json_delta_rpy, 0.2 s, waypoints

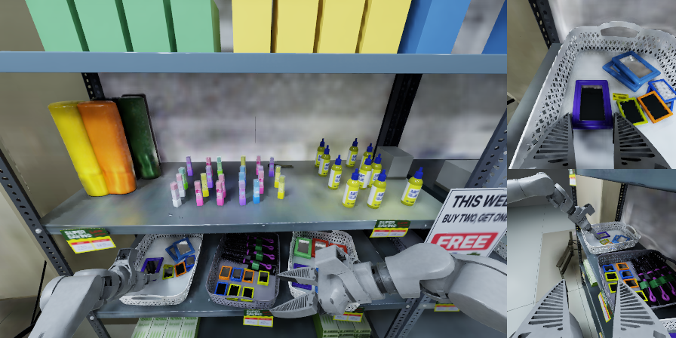R 384 -48 220, 24 78 -58, 96 -29 0, 87. L 574 435 20, 64 7 -77, 9 -100 -1, 73. Base. Camera 53 23 749, 89 0 -45, 0 -100 0

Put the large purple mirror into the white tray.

{"right": {"position": {"x": 0.0, "y": 0.0, "z": -0.1}, "grip": 0.39}, "left": {"position": {"x": 0.3, "y": -0.3, "z": 0.1}, "rotation": {"roll": -0.1, "pitch": 0.0, "yaw": 0.0}, "grip": 0.71}, "base": {"forward": -0.1, "left": 0.3, "turn_left": 0.0}}
